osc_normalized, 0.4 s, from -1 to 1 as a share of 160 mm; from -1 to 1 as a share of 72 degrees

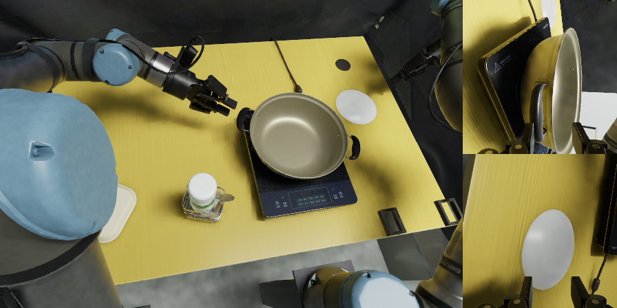R 584 -696 89, -19 71 -68, -18 66 73, 40. L 496 -116 154, -36 -85 -38, -16 -35 92, 40. Camera 85 2 762, 41 -15 -90, -17 -98 9

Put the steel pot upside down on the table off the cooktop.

[0.000, 0.000, 0.000, 0.000, 0.000, 0.000, 0.09, -0.035, -0.096, -0.167, -0.005, 0.006, 0.000, 0.08]
